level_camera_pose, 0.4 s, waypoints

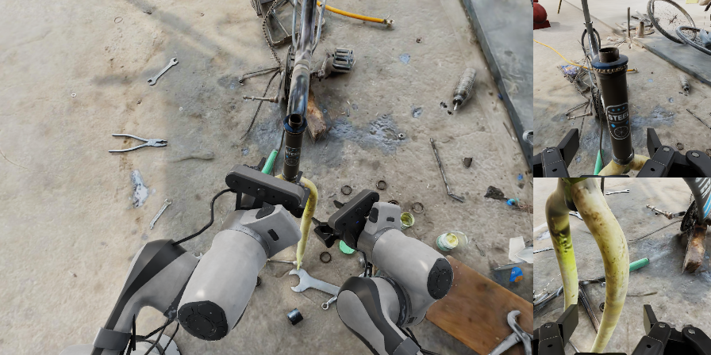R 152 895 260, -43 71 56, 79 0 61, 70. L 30 662 283, 32 48 81, 93 1 -38, 75. Camera 1253, 0 93 37, 100 0 0
R538724315457571556579500561070 L507666321532548581593501462075

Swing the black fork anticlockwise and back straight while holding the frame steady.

L509664321532547582593500463075
